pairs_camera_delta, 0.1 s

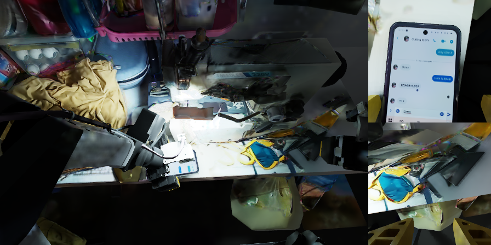R 359 64 490, 3 0 100, 99 10 -3, 37. L -37 127 624, 45 35 82, 24 84 -49, 93. Camera 639, 3 -50 -87

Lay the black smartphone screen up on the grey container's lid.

R: position x=+0 y=+0 z=+0 grip=+1 | L: position x=+0 y=-2 z=+9 rotation rx=+0.7 ry=+0.5 rz=+0.2 grip=+1
